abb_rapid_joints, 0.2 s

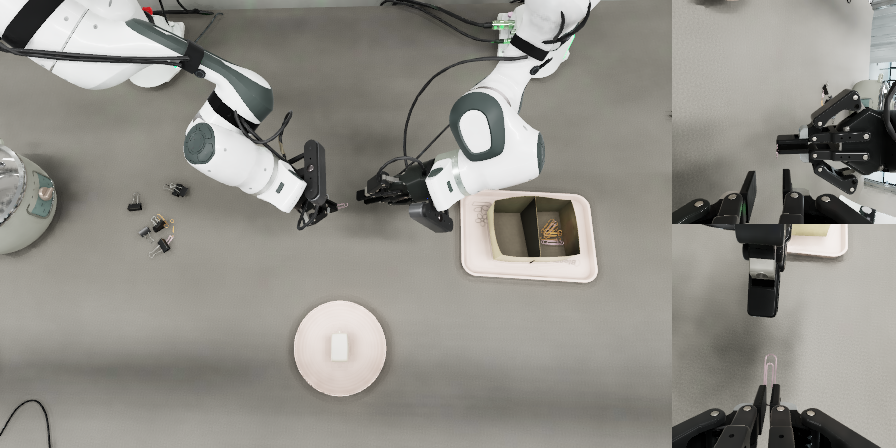R joints -7 42 50 -116 -7 163 -56, 472 -12 130, -2 55 -83, 100 5 1, 8. L joints -22 21 -12 -122 -87 139 41, 463 64 163, -3 -82 -58, 0 -58 82, 26. Camera 835 42 1035, -34 -4 -94, -1 100 -4
T_ROB_R: MoveAbsJ [-7.3,42.1,50.2,-115.7,-6.8,163.3,-56.0], vmax, fine, tool0;
T_ROB_R: g_MoveTo 8.5;
T_ROB_L: MoveAbsJ [-21.9,21.5,-12.3,-122.3,-86.6,139.1,41.3], vmax, fine, tool0;
T_ROB_L: g_MoveTo 26.3;

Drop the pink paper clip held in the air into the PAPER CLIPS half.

T_ROB_R: MoveAbsJ [-5.0,42.1,49.3,-114.8,-5.9,164.9,-53.0], vmax, fine, tool0;
T_ROB_R: g_MoveTo 0.0;
T_ROB_L: MoveAbsJ [-22.6,23.4,-12.9,-120.9,-89.7,141.5,44.1], vmax, fine, tool0;
T_ROB_L: g_MoveTo 25.6;
